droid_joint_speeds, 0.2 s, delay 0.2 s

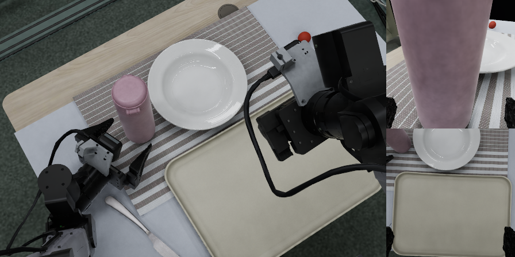R joints -13 78 100 -85 -6 -13, 275 -268 304, 46 2 -89, 3 -100 0, 94. L joints -20 134 65 57 45 10, 461 -67 56, 40 -90 -15, -91 -40 -1, 94. Camera 116 -6 956, 30 -19 -93, -52 -85 0

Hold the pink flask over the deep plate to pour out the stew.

[0.00, 0.00, 0.00, 0.00, 0.00, 0.00, 0.00, -0.05, 0.06, 0.10, -0.03, -0.05, -0.02, 0.00]
